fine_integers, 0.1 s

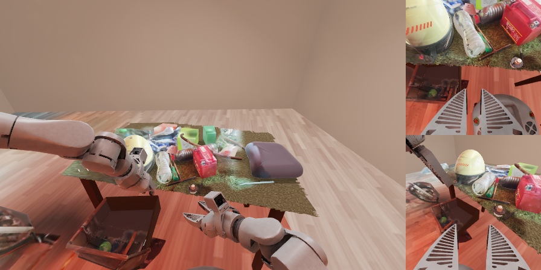R 290 55 85, 62 56 -55, 67 -74 0, 66. L 349 240 123, 42 -4 -91, -10 -99 0, 29. Base. Camera -113 25 660, 86 -1 -51, -1 -100 0
28969,5451,8482,-23327,-8935,-12605,6605,34894,23991,12304,30429,-1597,6789,2931,0,0,0

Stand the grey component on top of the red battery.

28978,5451,8495,-23323,-8927,-12619,6628,34916,23992,12310,30427,-1598,6805,2960,981,-191,0
